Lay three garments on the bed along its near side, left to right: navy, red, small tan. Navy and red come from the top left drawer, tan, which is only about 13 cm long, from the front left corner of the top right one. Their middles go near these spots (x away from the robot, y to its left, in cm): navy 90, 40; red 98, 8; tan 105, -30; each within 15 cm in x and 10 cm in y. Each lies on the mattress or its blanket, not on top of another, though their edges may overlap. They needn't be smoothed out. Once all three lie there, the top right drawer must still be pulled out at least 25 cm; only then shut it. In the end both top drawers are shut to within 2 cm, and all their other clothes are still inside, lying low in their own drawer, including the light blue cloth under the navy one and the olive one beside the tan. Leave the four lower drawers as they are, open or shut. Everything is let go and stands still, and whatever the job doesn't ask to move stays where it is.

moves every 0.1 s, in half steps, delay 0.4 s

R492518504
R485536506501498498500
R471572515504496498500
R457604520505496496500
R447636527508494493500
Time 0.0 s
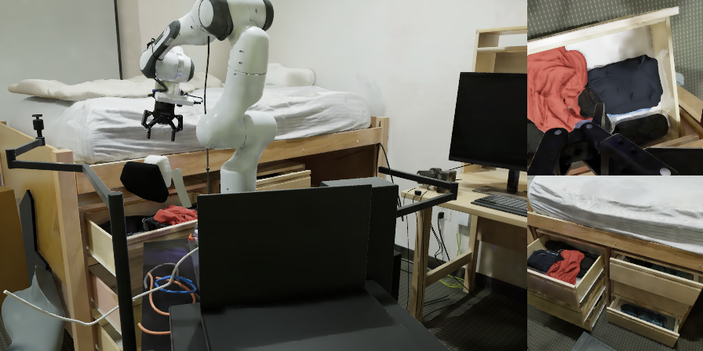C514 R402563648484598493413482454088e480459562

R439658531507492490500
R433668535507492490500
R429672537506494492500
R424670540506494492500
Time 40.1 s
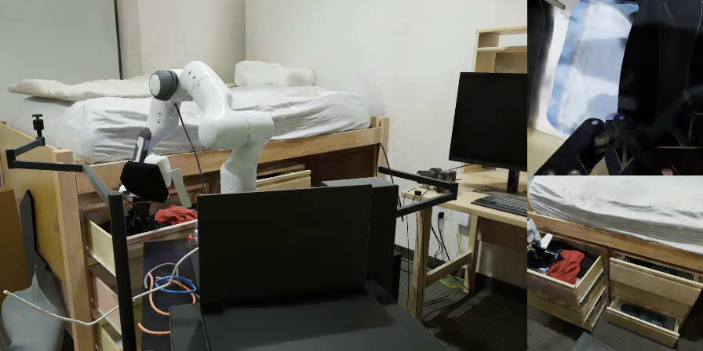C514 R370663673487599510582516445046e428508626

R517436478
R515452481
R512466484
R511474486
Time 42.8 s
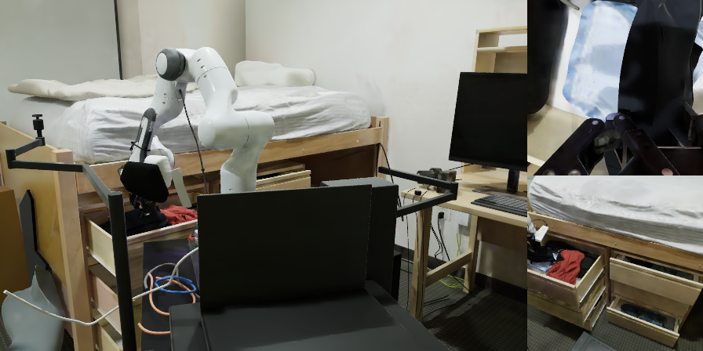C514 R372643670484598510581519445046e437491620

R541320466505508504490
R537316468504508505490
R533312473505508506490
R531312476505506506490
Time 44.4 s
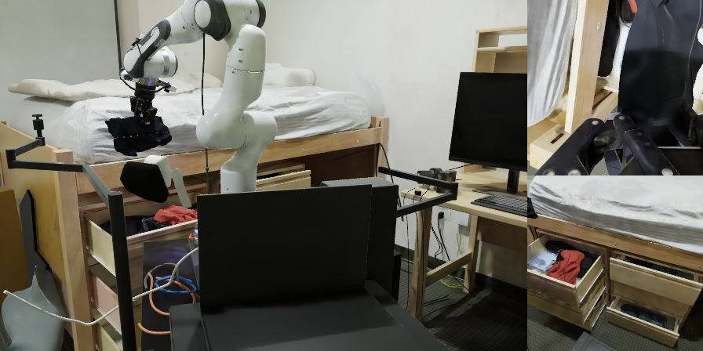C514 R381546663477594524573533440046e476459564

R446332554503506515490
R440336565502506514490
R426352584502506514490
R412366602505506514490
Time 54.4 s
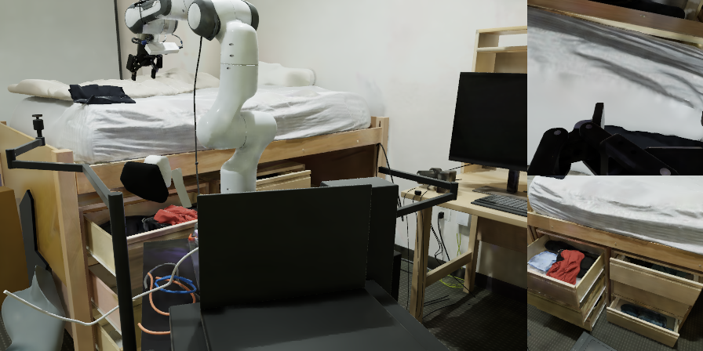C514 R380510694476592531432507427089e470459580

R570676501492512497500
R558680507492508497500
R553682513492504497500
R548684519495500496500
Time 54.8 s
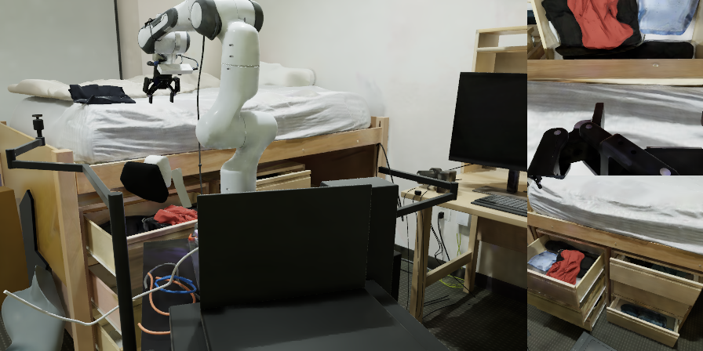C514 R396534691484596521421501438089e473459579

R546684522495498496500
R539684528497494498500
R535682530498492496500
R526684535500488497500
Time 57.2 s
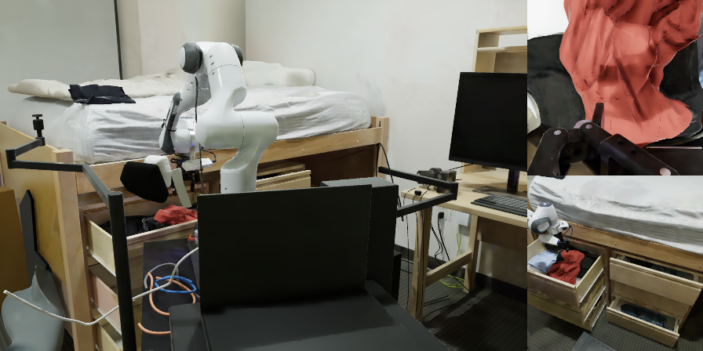C514 R411632706490599510427499432089e455487627

R502494497
R501494498
R500494500
R501496498
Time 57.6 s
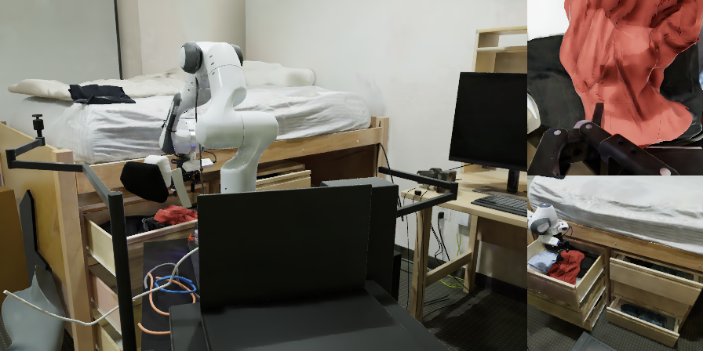C514 R411632705490599510427500431089e455487627

hold
hold
hold
hold
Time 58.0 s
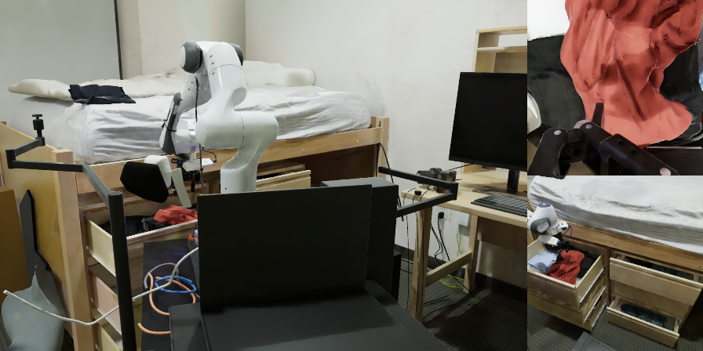C514 R412632705490599511427500431089e455486627

hold
R495516506
R493532510500498500500
R487562517
R479588527
R479582531
R476588535502498501500
R476582535
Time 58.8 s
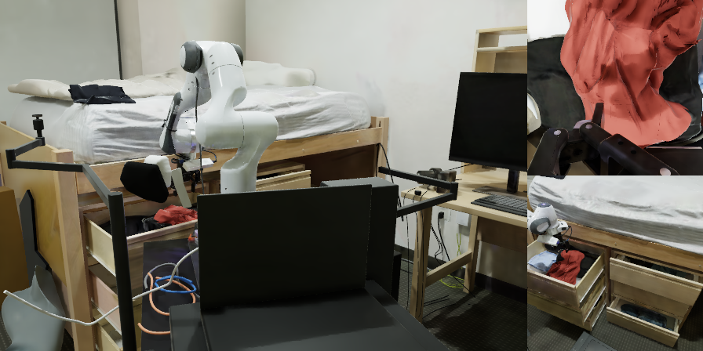C514 R412632705490599510428500431089e455487627

R477568533
R480564530
R481558528
R483554525
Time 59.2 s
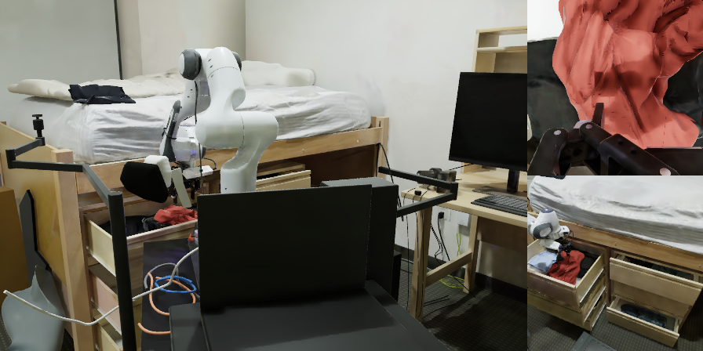C514 R411642706490599509428499431089e453493632

R483550522
R484542521
R485540519
R487538517
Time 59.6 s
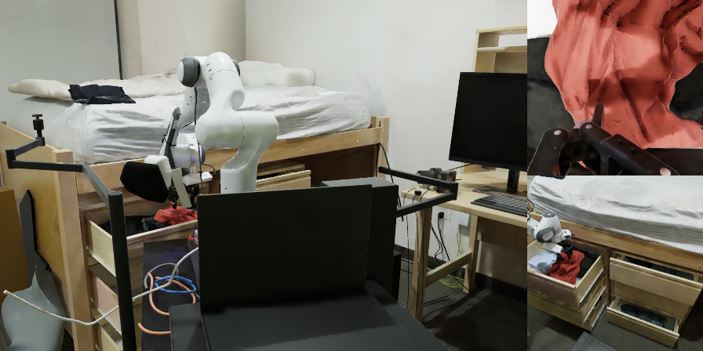C514 R410648707490599509428499431089e452499635

R487538517
R488538516
R488534516
R489528514
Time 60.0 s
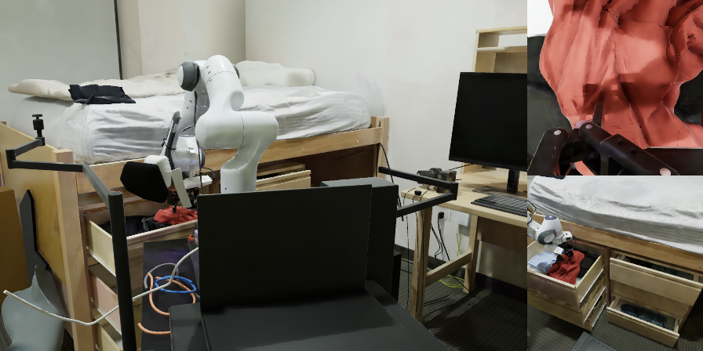C514 R409652708490599509428499431089e451502637

R489524514
R489520514503496500460
R490520513503496500460
R490520513503496500460
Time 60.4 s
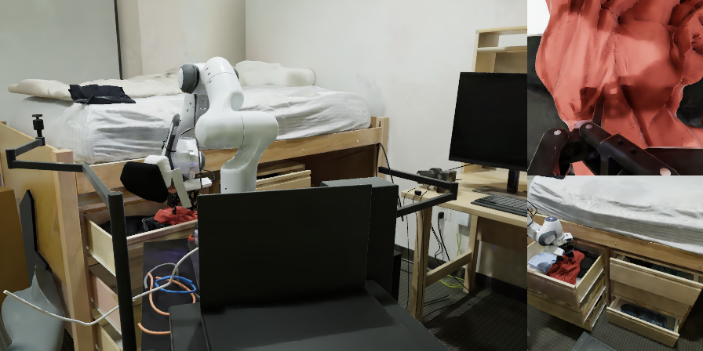C514 R409655709490599509428499431089e451504638

R491518511501498498460
R496514509501498498460
R500508507501498498460
R504502505501498498460
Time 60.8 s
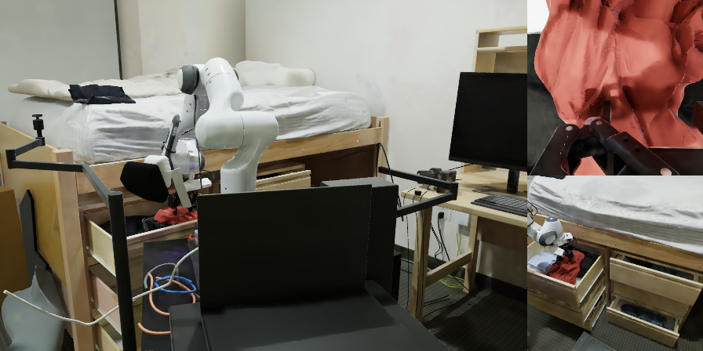C514 R408655709489599509428499431072e450505638

R503500500500500500460
R502502494498500499469
R502504494498500499470
R502502494498500499471
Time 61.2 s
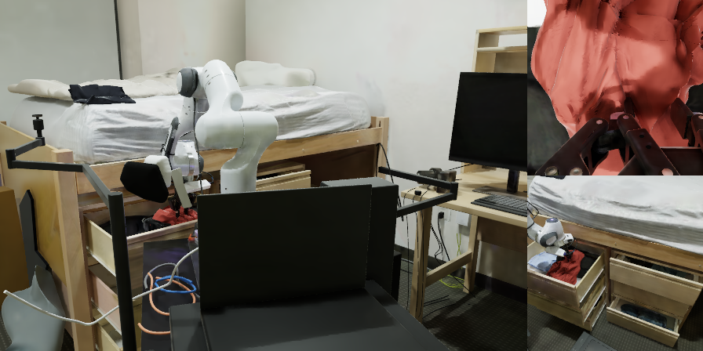C514 R407657711490599510429500430036e449507639

R502502494498500499471
R502502494
R502502494
R502502494
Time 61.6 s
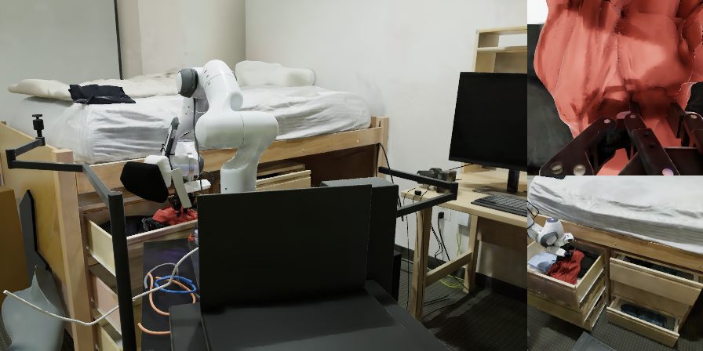C514 R407657711490599510429500429030e449507639

R502502494
R502502494
R502502494
R502502494
R504500495
R504500495
R504500495
R504500495
R502500497
R502500497
R502500497
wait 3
R501492498
R501484498
R502472497
R504460495
R506438492
R506416492
R509392492
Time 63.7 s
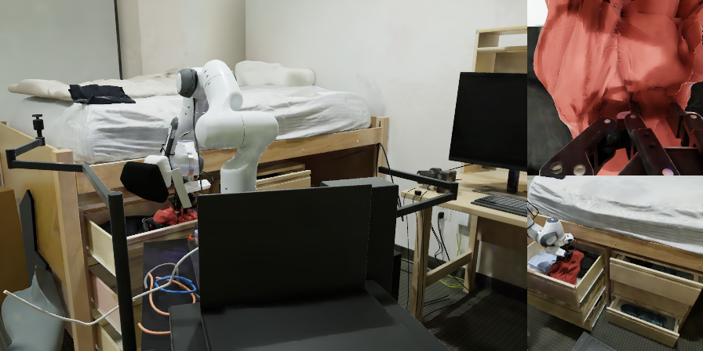C514 R407657710490599510429500429030e449507639

R512374491
R518350486505500504490
R523332480505502504490
R529320475506504505490
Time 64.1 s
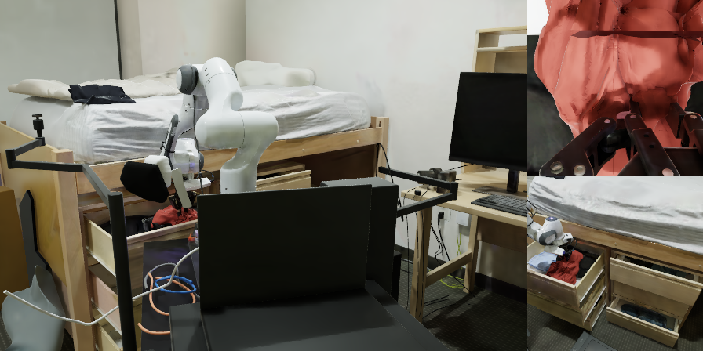C514 R409654708491599508429499429030e450503637

R529312472506506505490
R530304470506512505490
R531298469506518505490
R532302471508524503490
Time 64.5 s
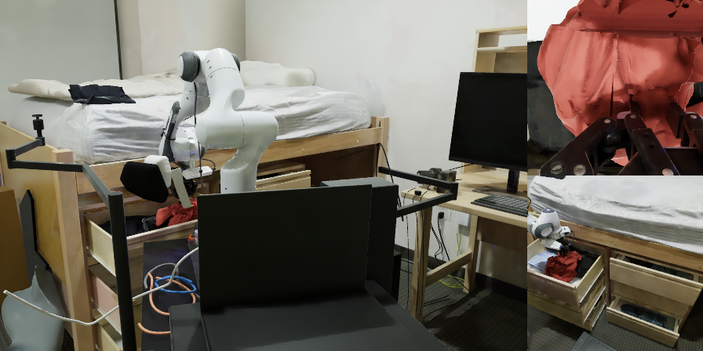C514 R411639705492599507428499430030e453492630

R532308474508530503490
R530330480508528503490
R525348487509526502490
R518380493509520502490
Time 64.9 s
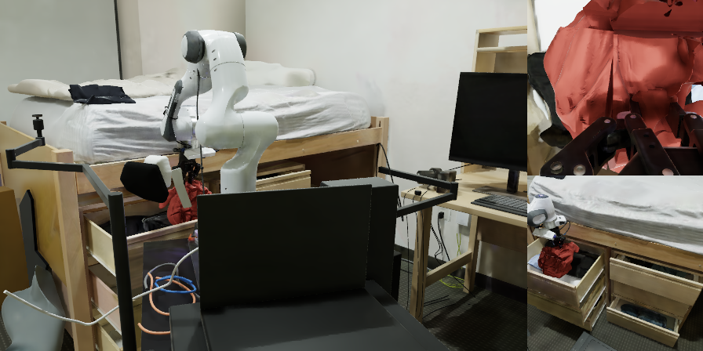C514 R416617701492599507425499434030e459477617

R511402499509516502490
R504430505509510502490
R501450511510506500490
R498462516510504500490
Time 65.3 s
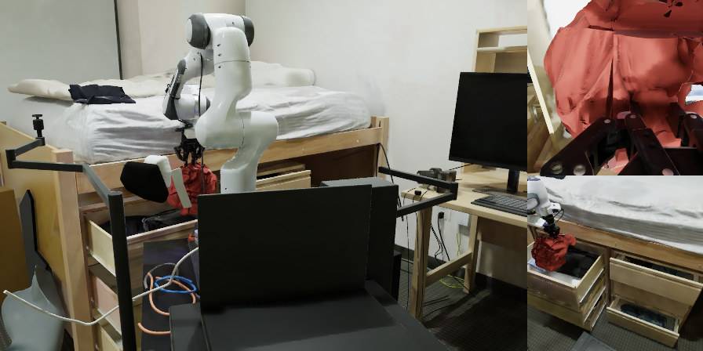C514 R421597697493599508417498444030e465467603

R495466519510504500490
R496464522510504500490
R496464522512502501490
R496464522510502500490
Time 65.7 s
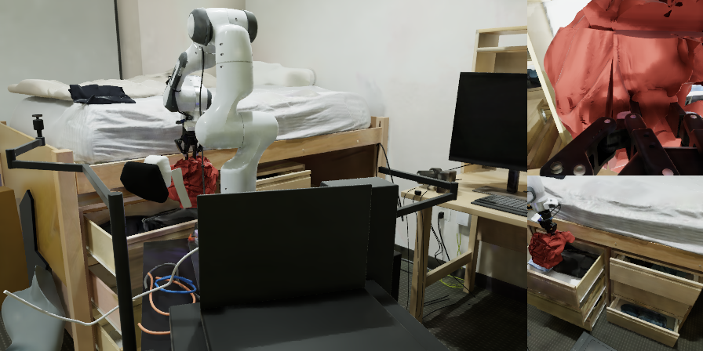C514 R422590695493599508415498448030e468464597

R497472520509500502490
R496484515507500500490
R497496510
R498506506
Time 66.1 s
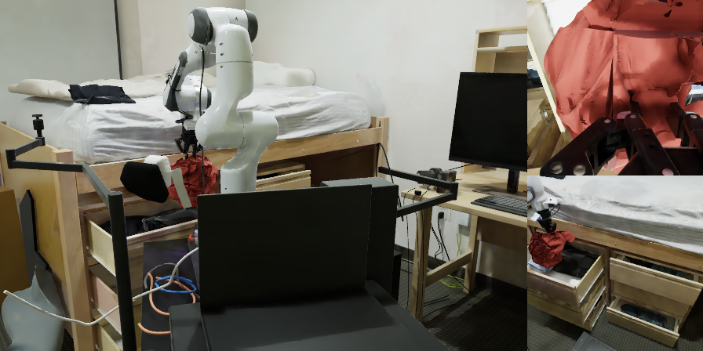C514 R422589695493599509414498449030e468463596

R499508502
R499510502
R499510502
R500510500
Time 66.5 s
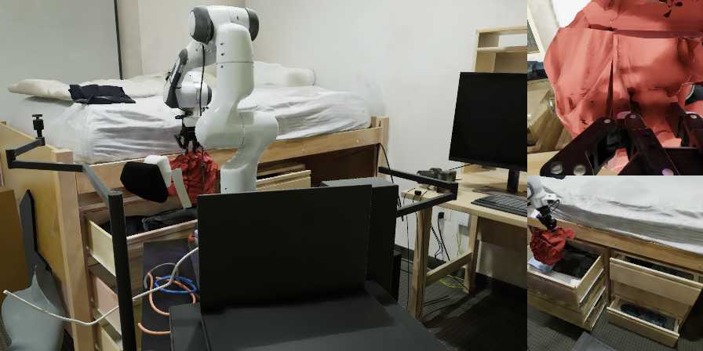C514 R422585697493599513414500449030e469463595

R500508500
hold
hold
hold
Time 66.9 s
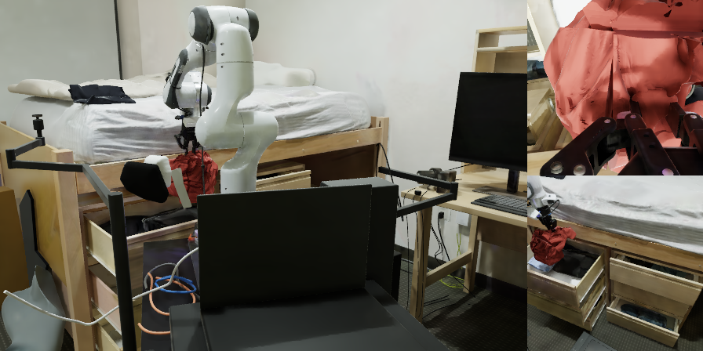C514 R421585697493599513414500449030e469463595

hold
hold
R502476501
R504456501503502502490
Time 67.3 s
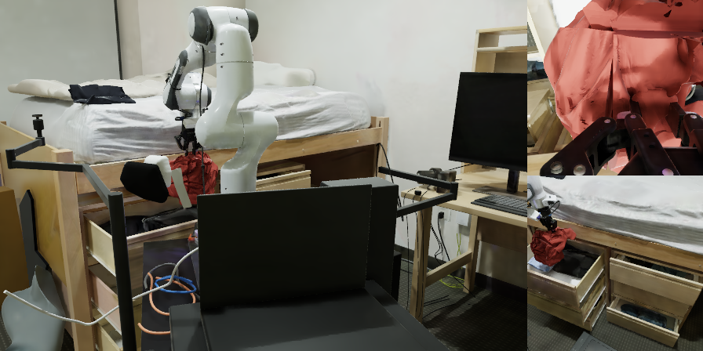C514 R421586697493599513414500449030e468463595

R508414503506506505490
R512376501509508504490
R516338499511510506490
R519316495511512506490
R522306491511512506490
R524306491511512506490
R522310497511512506490
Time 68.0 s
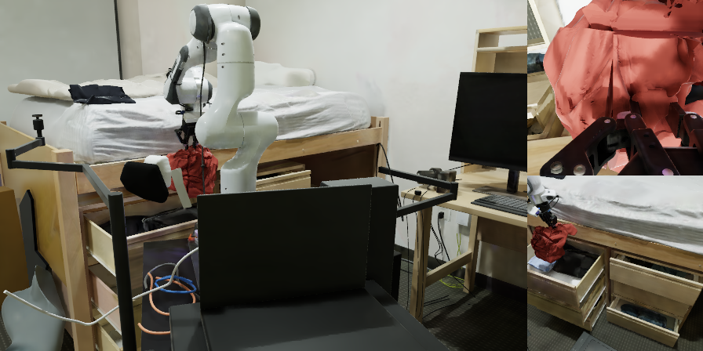C514 R422577699491598517413501451030e471462591

R519316505512512507490
R512320517512510507490
R506324525515508507490
R496326538515506507490
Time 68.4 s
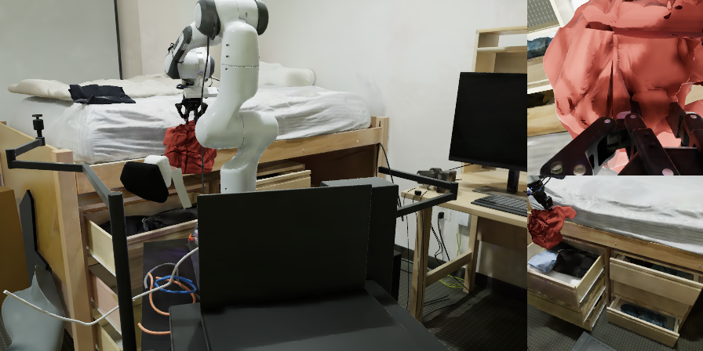C514 R423550701488596526410500456030e476459578

R489330547517506508490
R479334560518504506490
R474338571520502507490
R460352588520500507490
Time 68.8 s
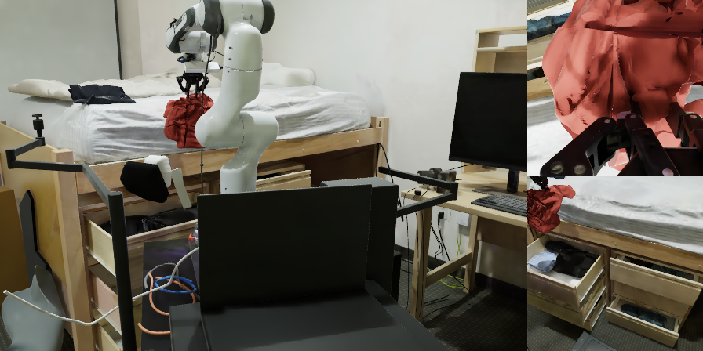C514 R424523703484592535408500460030e480458570

R448364604520500507490
R434388623521498509490
R421406636521498509490
R407432651523496510490
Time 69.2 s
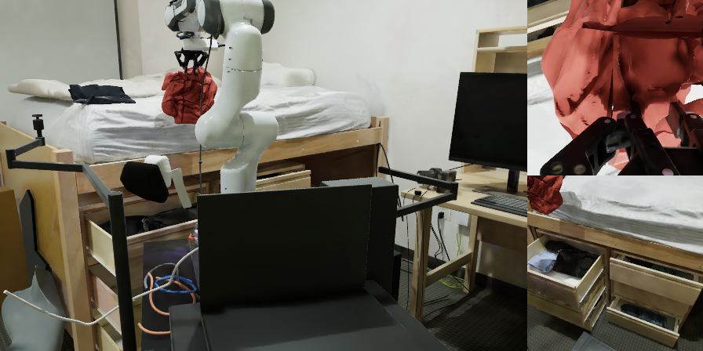C514 R422497711480586547408500462030e479458570

R399452662524496511490
R394470668524496511490
R392482671524496511490
R395494664523496510490
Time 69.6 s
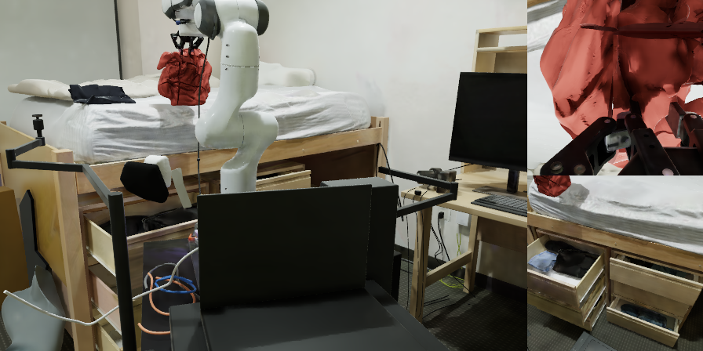C514 R415479725476578557408500461030e475459581

R399500655523496510490
R411514636518496509490
R422524619516496509490
R432542602512496507490
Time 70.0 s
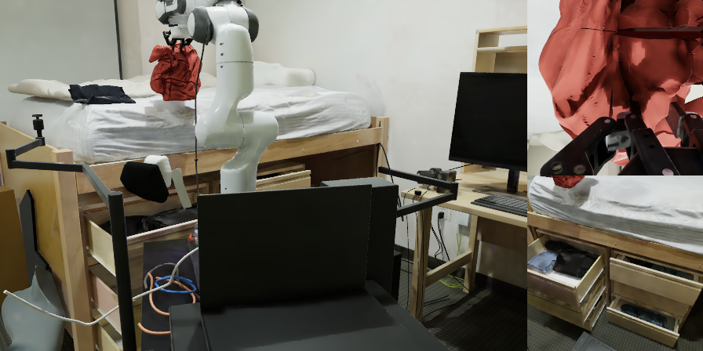C514 R401475745471570566409500459030e467464598

R441554591511498506490
R445568581508498503490
R449578574505498504490
R456576564
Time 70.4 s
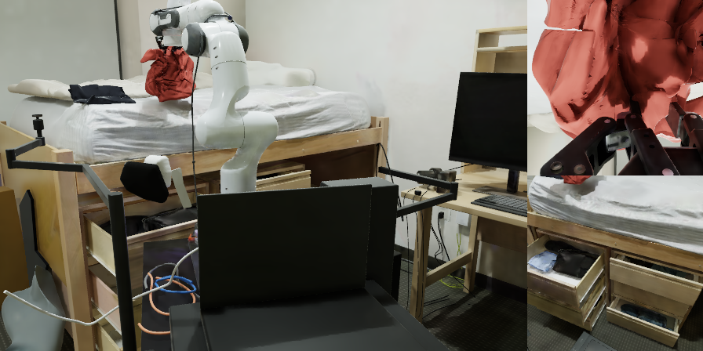C514 R389478762467562571409500458030e459474614

R462568556505498504490
R470564545
R475562539
R481556531
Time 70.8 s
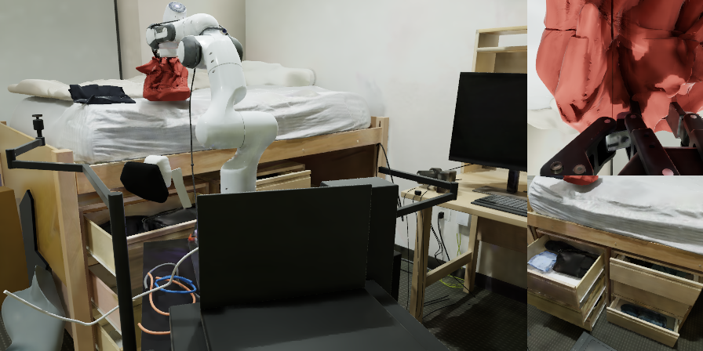C514 R381487772465559573410501456030e454483623

R485552526
R491536521
R495522516
R500512513
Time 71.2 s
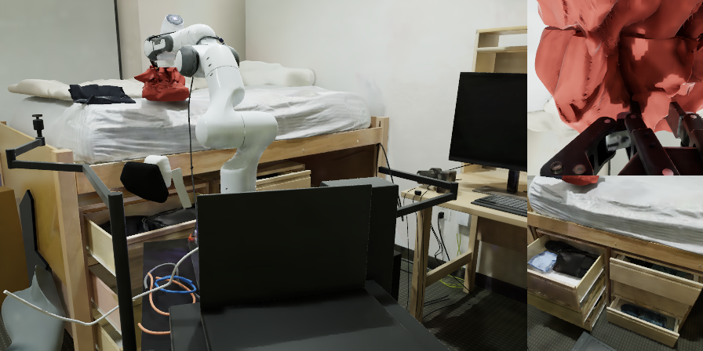C514 R377497778464558573410501456030e451489628

R501506511
R501506511
R503508510
R503508510
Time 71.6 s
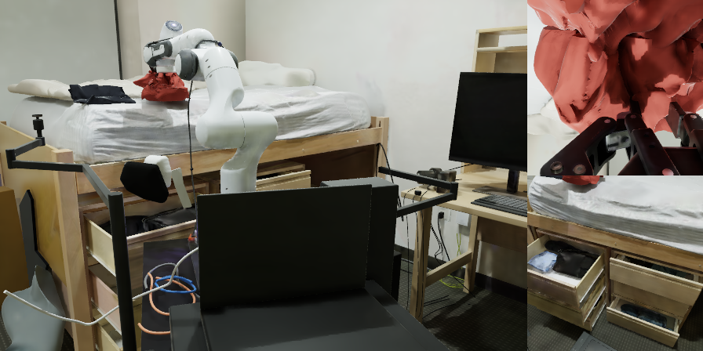C514 R375502779464557573411501455030e450492630

R502508507
R502504507
R502500504
hold
